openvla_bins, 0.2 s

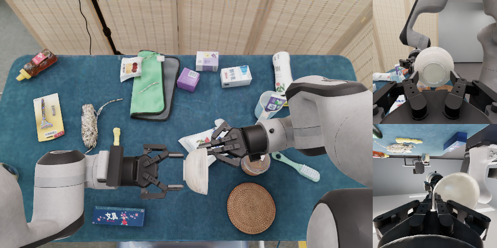R 48 67 634, -98 19 -8, 21 91 -36, 5. L -19 119 614, 100 -1 0, 0 93 -37, 68. Camera 834, 0 -37 -93

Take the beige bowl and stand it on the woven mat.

143 130 129 129 135 126 1 108 126 131 125 123 125 205
